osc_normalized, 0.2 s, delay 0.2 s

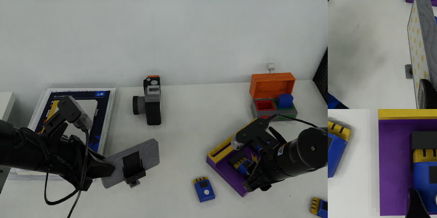R 311 -147 34, 32 22 -92, 59 -80 1, 33. L 275 158 134, 22 -64 -73, -80 -55 24, 14. Camera 6 29 581, 67 3 -74, 0 -100 -4

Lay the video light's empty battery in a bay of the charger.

[0.023, 0.015, -0.002, 0.011, -0.013, 0.008, 0.57, 0.000, 0.000, 0.000, 0.000, 0.000, 0.000, 1.00]
